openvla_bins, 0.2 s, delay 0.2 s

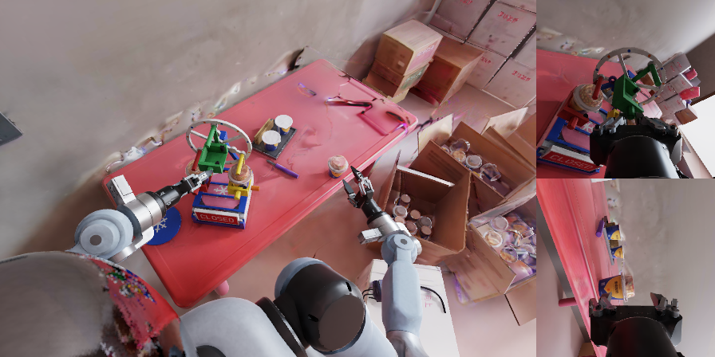R 276 -13 981, -36 -78 52, 13 -59 -80, 76. L -162 -14 764, 51 -41 76, 70 -31 -64, 16. Camera 883, 0 -55 -83

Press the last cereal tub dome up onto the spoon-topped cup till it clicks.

128 129 129 97 66 169 188 128 128 128 128 128 128 0
